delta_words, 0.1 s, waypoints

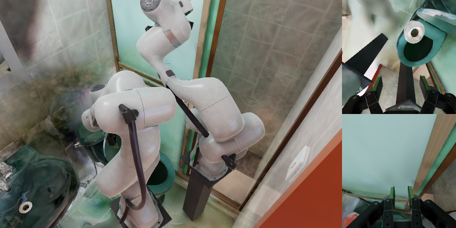R 69 467 950, 34 58 74, 91 0 -41, 31. L -228 1009 746, 16 98 -9, 9 8 99, 80. Camera 1137, 4 73 69, 100 -5 0

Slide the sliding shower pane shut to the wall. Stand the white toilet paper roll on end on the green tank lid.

R right 50 up 82 near 3 tipaway 4 cw 4 tipright 3 close 19 L right 18 down 101 away 24 tipnear 2 ccw 18 tipright 1 close 1
